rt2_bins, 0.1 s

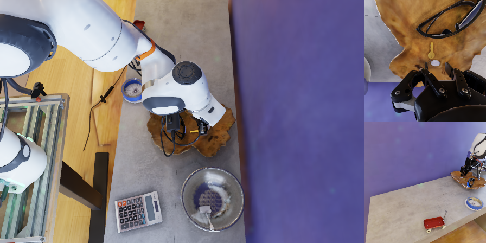R 597 111 59, 20 7 -98, 2 100 8, 50. Camera 492 -321 937, 3 45 -89, 100 -7 0

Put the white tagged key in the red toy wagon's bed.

0 128 128 126 128 128 128 108
